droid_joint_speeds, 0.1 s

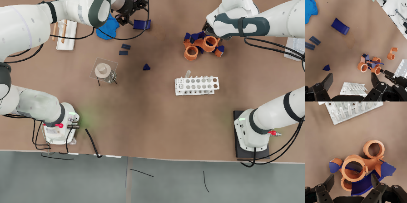R joints 19 1 8 -138 1 141 -137, 444 -301 156, 1 2 -100, 29 96 2, 88. L joints -11 -9 -32 -131 -28 149 -52, 427 90 336, 23 -44 -87, 43 -75 50, 88. Camera -185 8 1154, 25 1 -97, 3 -100 -1

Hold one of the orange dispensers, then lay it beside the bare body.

[0.02, 0.26, 0.01, 0.01, -0.12, 0.18, 0.11, 0.00, 0.00, 0.00, 0.00, 0.00, 0.00, 0.00, 0.00, 0.00]
